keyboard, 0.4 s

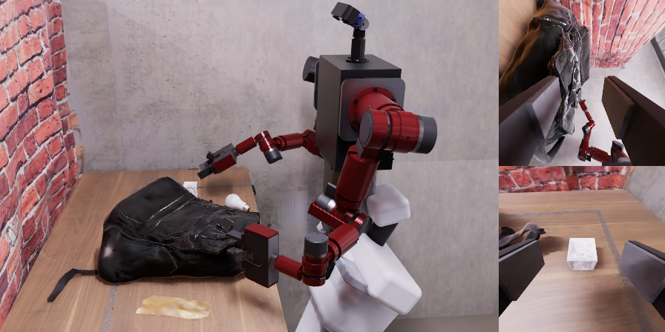R -185 771 2056, -86 52 -2, -1 1 100, 78. L -45 725 1366, -74 1 67, -1 -100 0, 42. Camera 880, 0 34 94, 100 0 0

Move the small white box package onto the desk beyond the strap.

esc
